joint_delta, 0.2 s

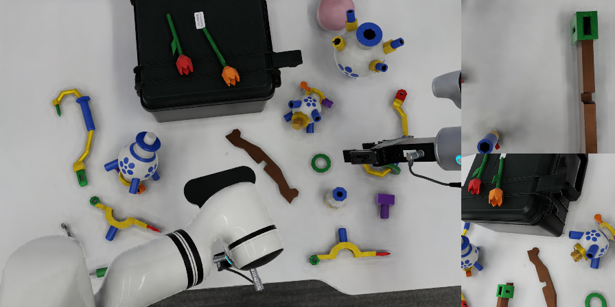R joints 24 91 -105 -57 92 64 -29, 384 -182 143, 21 61 -76, 34 -78 -53, 43. L joints -62 -129 141 49 -46 -69 -82, 246 3 30, 1 0 -100, 24 -97 0, 21. Camera 160 27 977, 27 -1 -96, -5 -100 0

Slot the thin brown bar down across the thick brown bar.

R510515403356340424657501 L470533544542445496458501
